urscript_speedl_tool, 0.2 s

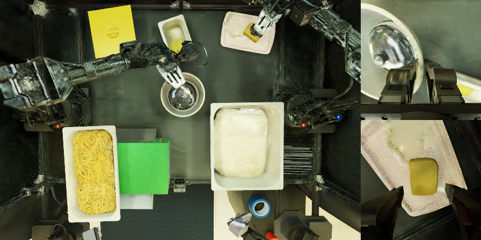R 303 788 331, -10 99 5, 59 2 81, 62. L -33 783 124, 13 98 -16, -56 21 81, 8. Camera 871, 0 100 -5, 100 0 0

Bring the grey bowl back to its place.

speedl(in_tool([0.000, 0.000, 0.000, 0.00, 0.00, 0.00]), a=5) # right
rq_move(0) # right
speedl(in_tool([-0.003, 0.004, 0.028, 0.01, 0.01, 0.00]), a=5) # left
rq_move(255) # left
